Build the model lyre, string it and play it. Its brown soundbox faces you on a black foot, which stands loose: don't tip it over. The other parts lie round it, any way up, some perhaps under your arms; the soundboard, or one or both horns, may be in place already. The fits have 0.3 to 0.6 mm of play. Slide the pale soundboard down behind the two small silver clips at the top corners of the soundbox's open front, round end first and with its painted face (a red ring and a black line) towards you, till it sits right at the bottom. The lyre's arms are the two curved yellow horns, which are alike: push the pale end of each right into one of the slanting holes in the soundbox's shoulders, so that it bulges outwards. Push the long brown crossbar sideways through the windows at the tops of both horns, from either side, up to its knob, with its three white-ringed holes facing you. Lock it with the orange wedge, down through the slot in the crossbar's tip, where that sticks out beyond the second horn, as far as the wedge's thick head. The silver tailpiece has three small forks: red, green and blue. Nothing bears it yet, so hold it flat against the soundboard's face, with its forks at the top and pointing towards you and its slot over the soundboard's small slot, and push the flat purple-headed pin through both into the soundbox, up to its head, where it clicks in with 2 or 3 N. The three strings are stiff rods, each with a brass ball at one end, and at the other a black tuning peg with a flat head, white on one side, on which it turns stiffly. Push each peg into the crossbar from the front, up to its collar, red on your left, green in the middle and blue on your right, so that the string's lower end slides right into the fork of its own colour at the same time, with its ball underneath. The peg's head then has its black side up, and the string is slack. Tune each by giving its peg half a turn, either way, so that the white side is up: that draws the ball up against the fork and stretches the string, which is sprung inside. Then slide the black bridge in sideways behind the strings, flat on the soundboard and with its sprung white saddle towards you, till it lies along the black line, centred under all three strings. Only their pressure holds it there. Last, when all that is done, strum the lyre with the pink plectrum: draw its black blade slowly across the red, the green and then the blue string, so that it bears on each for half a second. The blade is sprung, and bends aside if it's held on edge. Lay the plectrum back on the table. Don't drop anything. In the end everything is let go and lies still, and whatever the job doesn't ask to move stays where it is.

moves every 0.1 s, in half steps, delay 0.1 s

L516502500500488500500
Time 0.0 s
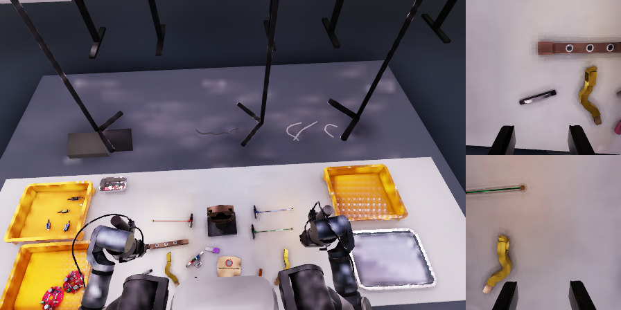C555 R582793341497599510600503501046e590750274 L398788329498600507599501512045e390745265

L530506502499478498500
L555508505499470498494e487490518
L573508505500464500494e487490528
L587510503499470498493
L591510505499470498500
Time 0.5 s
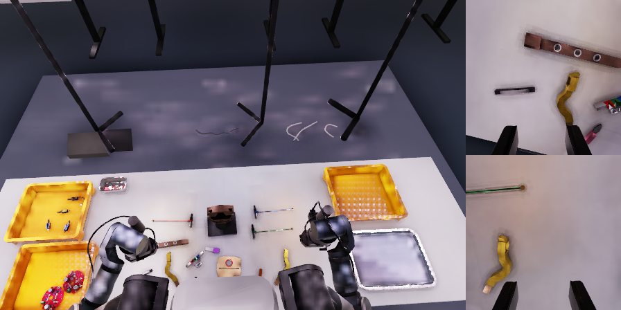C555 R582793341497599510600503501046e590750274 L411790329498600505592500539040e389744270

L590510507499474498494e501498558
L585508507500478500500
L586508505502478499495
L589510506502478499500
L587510507500478500495e523498577
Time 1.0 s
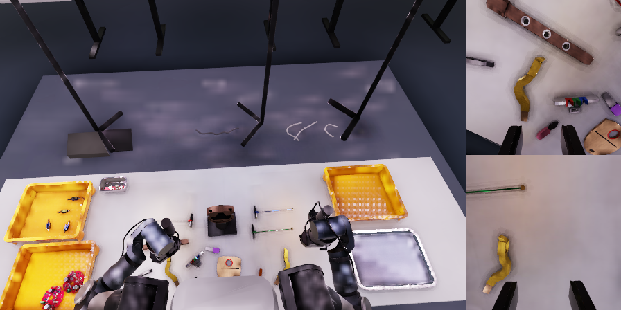C555 R582793341497599510600503501046e590750274 L434793330498600504578499562031e392746284

L583510508500478500500e529498574
L590512507499478498500
L600514507499474498500
L611518508499470498500e576510573
L617520509502468499500
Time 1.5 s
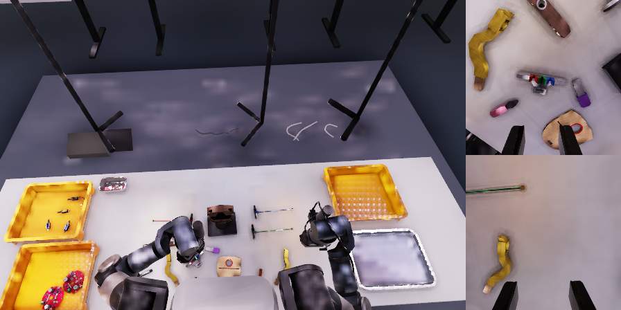C555 R582793341497599510600503501046e590750274 L459797331498600502559500581028e405748302

L619524508502464499500
L619528505499460498500e604516535
L605532506499456498500e593510523
L592534506499452498500
L555532502499460498500
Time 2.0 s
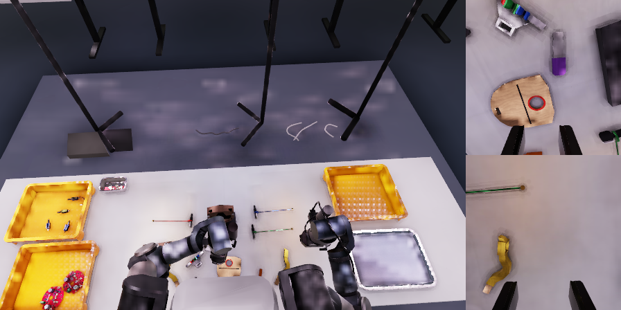C555 R582793341497599510600503501046e590750274 L488805333499600501523499597028e428752311

L527526499499472498500
L507528499497482500500e497490515
L504530499499492498500e489484524
L495518507
L497504500
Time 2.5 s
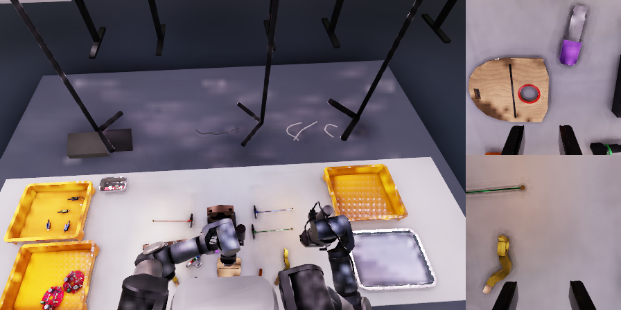C555 R582793341497599510600503501046e590750274 L494812333501600500504500600028e433752312

hold
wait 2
L500516500
L500530500
L499544498500502503500
L500552497e504496505
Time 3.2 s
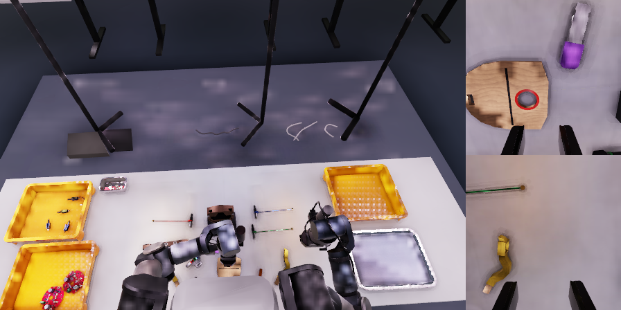C555 R582793341497599510600503501046e590750274 L494816334500600500504500600028e433752312

L500546497e501496507
L495536504
L498526501
L502520499
L502516499
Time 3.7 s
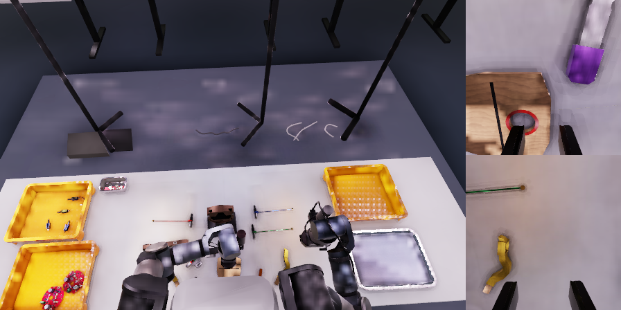C555 R582793341497599510600503501046e590750274 L494826333499600500505500600028e434752312

L499512498
L499506498
hold
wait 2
L502502499
L503504500500500497500
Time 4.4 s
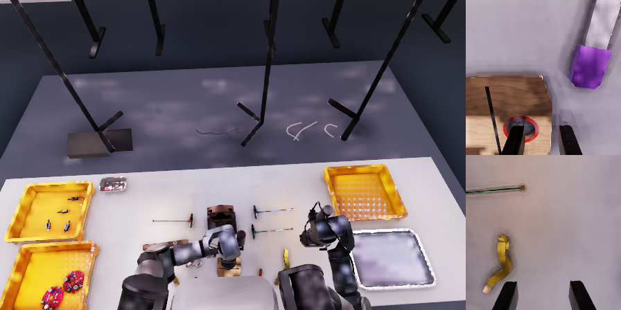C555 R582793341497599510600503501046e590750274 L494828333499600500505500600028e435753311

hold
hold
L498500501500500500472
L498500501500500500472
L498500501500500500483
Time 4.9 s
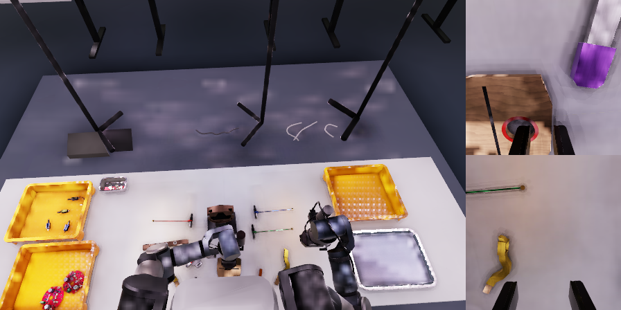C555 R582793341497599510600503501046e590750274 L494828333501600500505500600018e434753311

L498500501500500500483
L500500500500500500483
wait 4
R490504490496510501500 L500478500
R479508483490520503500 L500458500503500500490
R455512467485528504494e524480498 L502446509523500500490
R441516452483532504494e525480496 L500444513541498500490
R426524436479532506494 L496432514551498500490
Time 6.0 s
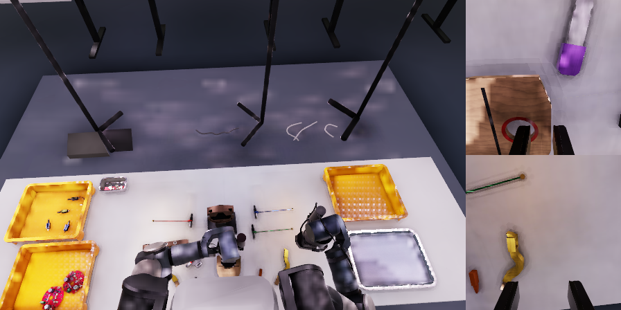C555 R575795336496600503598505482042e592749274 L494819335500599512504488599017e432752312

R415530429479536506500 L492418519557498501490
R418540432479536506495 L491408527557500501490
R429546439479536506500e479514481 L491402533556500499490
R451546457482530507495e492504486 L491424527543500499490
R472544471487522506500 L497452518526500500490
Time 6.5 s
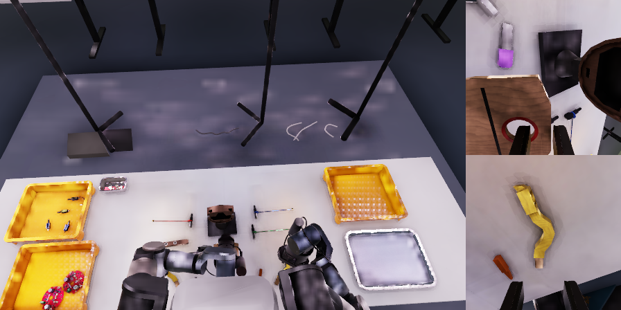C555 R556805320488599487586504449034e589750270 L491797342499581559501441581017e429752311

R486536483491514502500 L495458519524498501490
R493530491497506500500e517488502 L496452521526500500490
R498516497e532478511 L489438524534496498490
R503506495 L485410545553496499490e495514471
L486410547558496499490e490506485
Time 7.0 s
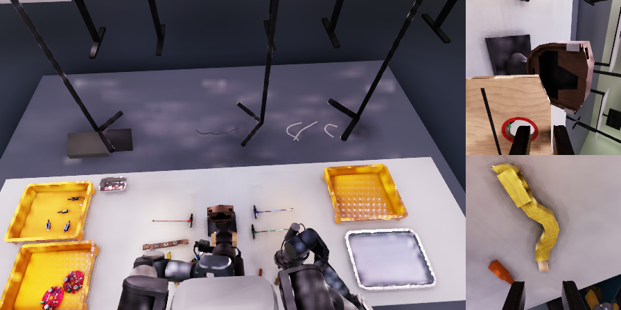C555 R553812317486598484581502442032e591749270 L489781350497558581501419558017e428756305

Re525482516 L487420548557496501490
Re532476521 L489440547554498500490
L493450546552498502490e489504486
L495472535541498503490e495514468
L493494523528496500490
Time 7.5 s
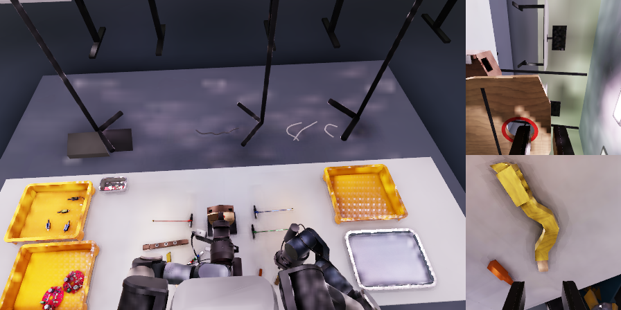C555 R553812317486598484581502442032e595746272 L487763363495511599500401511017e426756303

Re529474520 L496498524517498499490
Re532472523 L500498526508500501490e500506487
L499496518e500508484
L498502504
hold
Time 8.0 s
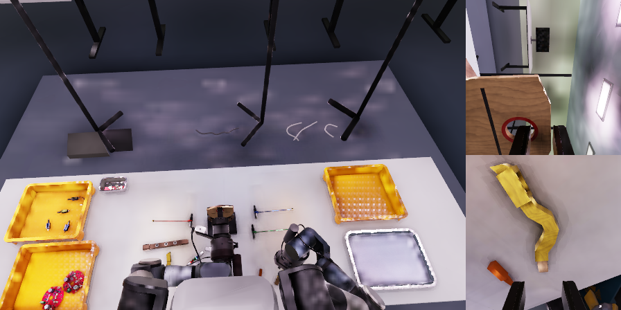C555 R553812317486598484581502442032e598744274 L486762368494500600500400499017e426758300

hold
hold
hold
hold
hold
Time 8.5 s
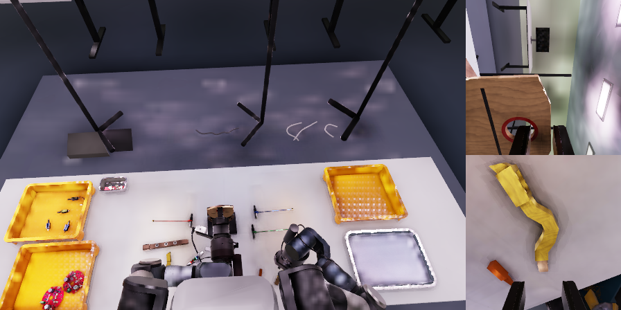C555 R553812317486598484581502442032e598743274 L486762368494499600500400499017e426758300

hold
L498502507500500503490
L498504514498500507490
L500504516498500507490
L500504513e501504489
L499508508e502508483
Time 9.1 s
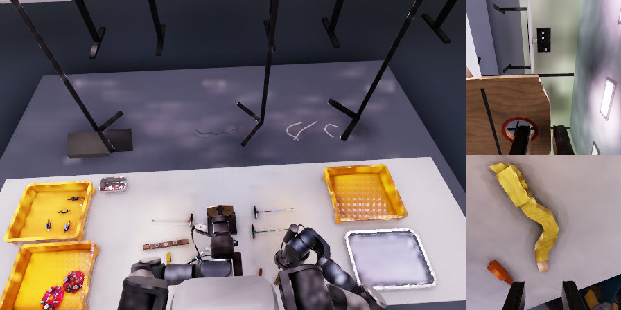C555 R553812317486598484581502442032e598743274 L486763370494500600503400500017e426758300

L498514504
L500512503
L500512500
L502512499
L502514499
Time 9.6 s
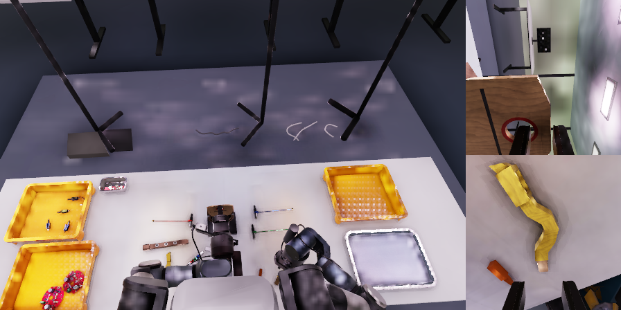C555 R553812317486598484581502442032e598743274 L486766371493500600504400500017e427759298

L502514499
L502514499
L502514499
L502516499
L502516499
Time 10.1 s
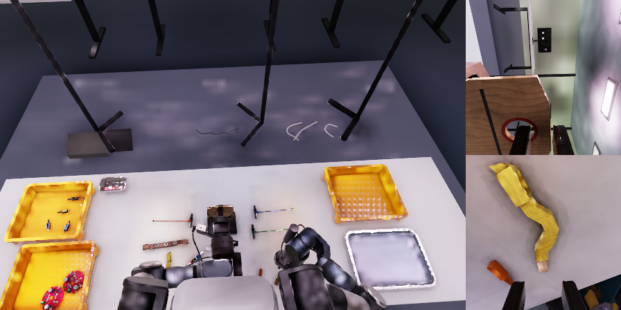C555 R553812317486598484581502442032e598743274 L486769371493500600503400500017e427759298

L502514499
L502516499
L502520499
L502524499
L502524499
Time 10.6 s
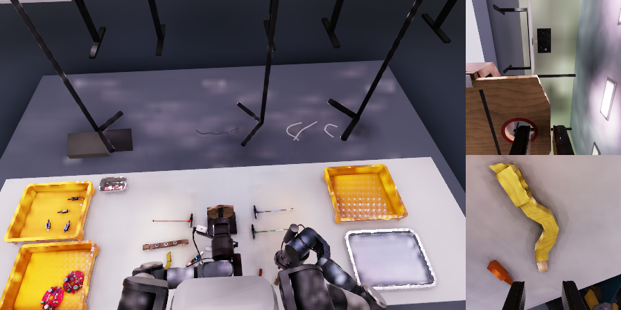C555 R553812317486598484581502442032e598743274 L486772371493499600503400499017e428759297

L502526499
L503528498
L503530498
L502530499
L500500500500500500490
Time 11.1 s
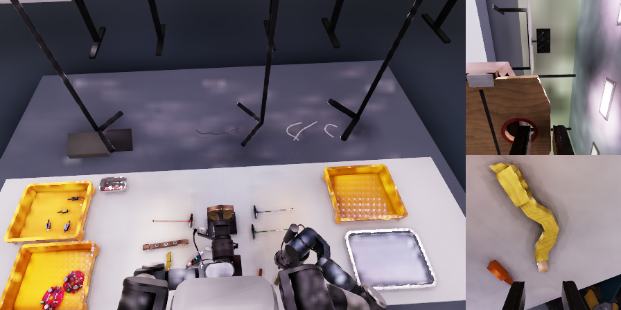C555 R553812317486598484581502442032e598743274 L486776371493498600503400498017e429760297

L500500500500500500490
hold
hold
hold
hold
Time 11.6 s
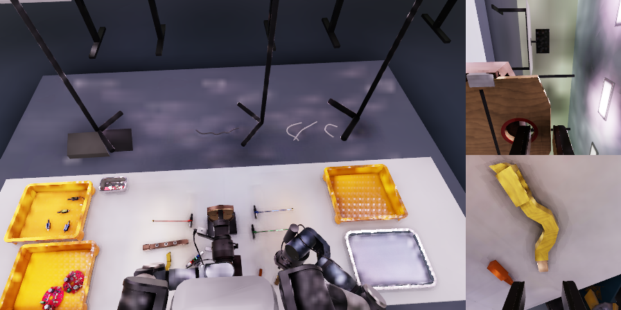C555 R553812317486598484581502442032e598743274 L486776371493497600503400498017e429760297

L498498501500500500514
L498494501
L498494501
L498502501497500500493
L499504498497500500492
L499502496500500500495
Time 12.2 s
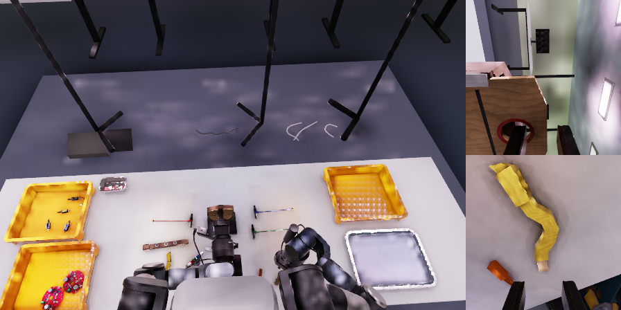C555 R553812317486598484581502442032e598743274 L486775371493498600502400498023e429760297

hold
hold
L500500500500500500479
L500500500500500500479
L499500498500500500484
